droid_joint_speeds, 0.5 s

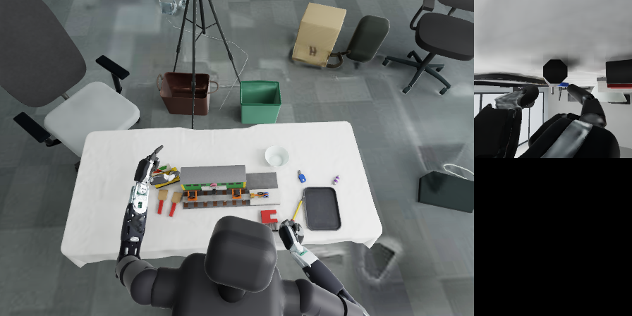R joints 4 -53 29 -117 131 -2 21, 293 -250 26, 82 -33 -47, 37 93 0, 36, tips 17 12 127, 21 78 147, 6 39 86, -11 34 83, -29 33 81. L joints -23 24 10 -90 -16 -10 -7, 457 279 247, 73 -66 -19, 64 56 52, 97, tips -35 -22 121, -43 99 140, -11 34 85, 6 36 82, 22 39 80. Camera -10 -12 1197, 46 2 -89, 7 -100 2

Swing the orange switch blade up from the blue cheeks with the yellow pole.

[0.00, 0.05, 0.02, 0.06, 0.04, 0.03, 0.01, 0.57, 0.000, 0.000, 0.000, 0.000, 0.000, 0.000, 0.000, 0.000, 0.000, 0.000, 0.000, 0.000, 0.000, 0.000, 0.000, 0.00, 0.00, 0.00, 0.00, 0.00, 0.00, 0.00, 0.00, 0.000, 0.000, 0.000, 0.000, 0.000, 0.000, 0.000, 0.000, 0.000, 0.000, 0.000, 0.000, 0.000, 0.000, 0.000]
